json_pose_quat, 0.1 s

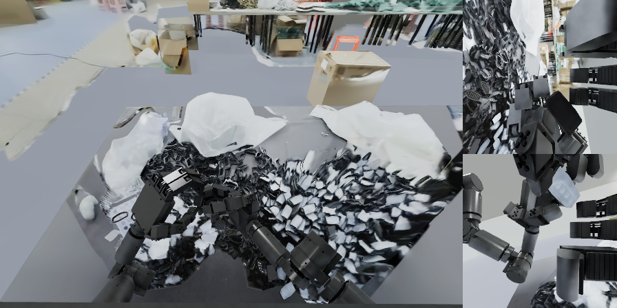R 395 80 288, -25 92 30, -61 -38 70, 43, tips -59 -63 138, -72 -122 139, -41 -125 129, -6 -90 63. L 413 100 306, 31 -76 -58, 75 -18 64, 36, tips -58 86 125, -61 128 121, -39 153 127, -11 105 32. Base. Camera 56 -1 831, 71 0 -70, 0 -100 0
{"right": {"position": [0.395, 0.080, 0.288], "rotation": [0.197, -0.288, 0.519, 0.781], "gripper": 0.043, "thumb": [-0.059, -0.063, 0.138], "index": [-0.072, -0.122, 0.139], "middle": [-0.041, -0.125, 0.129], "ring": [-0.006, -0.090, 0.063]}, "left": {"position": [0.413, 0.100, 0.306], "rotation": [0.456, 0.765, 0.450, -0.064], "gripper": 0.036, "thumb": [-0.058, 0.086, 0.125], "index": [-0.061, 0.128, 0.121], "middle": [-0.039, 0.153, 0.127], "ring": [-0.011, 0.105, 0.032]}, "base": [0.000, 0.000, 0.000]}

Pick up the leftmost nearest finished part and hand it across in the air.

{"right": {"rotation": [0.198, -0.288, 0.518, 0.781], "gripper": 0.042, "thumb": [-0.058, -0.063, 0.139], "index": [-0.072, -0.121, 0.139], "middle": [-0.041, -0.124, 0.129], "ring": [-0.006, -0.090, 0.064]}, "left": {"position": [0.414, 0.099, 0.305], "gripper": 0.039}}
